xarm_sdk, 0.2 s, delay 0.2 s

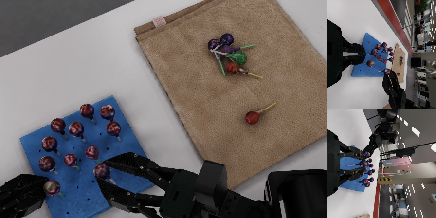R 440 41 88, 75 63 -18, 61 -78 -14, 27. L 491 147 27, 28 -73 -62, -94 -34 -3, 0. Camera 236 38 745, 36 -19 -91, -46 -89 0
right.set_servo_cartesian([440.4, 40.7, 87.7, -141.9, -76.7, 1.0])
right.set_gripper_position(241)
left.set_servo_cartesian([491.3, 147.0, 26.9, -177.3, -51.8, -72.4])
left.set_gripper_position(0)

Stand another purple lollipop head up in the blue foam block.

right.set_servo_cartesian([437.2, 39.3, 79.0, -141.2, -76.6, 0.6])
right.set_gripper_position(0)
left.set_servo_cartesian([483.7, 153.3, 10.5, -179.0, -49.9, -70.5])
